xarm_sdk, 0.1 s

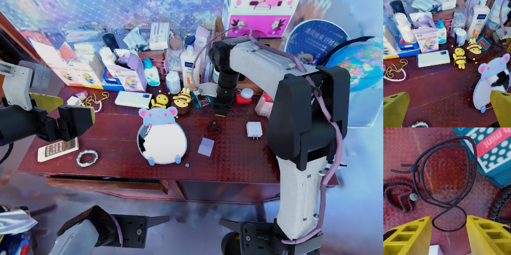R 411 -91 49, -1 -1 -100, 98 -19 -1, 38. L 254 279 260, 76 -29 -58, -30 -95 8, 92. Camera 54 -3 556, 47 4 -88, 5 -100 -2
right.set_servo_cartesian([410.8, -90.7, 49.2, -179.4, 0.6, 79.1])
right.set_gripper_position(346)
left.set_servo_cartesian([253.8, 279.1, 260.1, 171.9, -53.9, -10.8])
left.set_gripper_position(832)

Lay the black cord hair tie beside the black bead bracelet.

right.set_servo_cartesian([432.3, -127.1, 53.4, -179.8, 0.5, 80.2])
right.set_gripper_position(319)
left.set_servo_cartesian([253.7, 278.9, 260.0, 171.9, -54.0, -10.8])
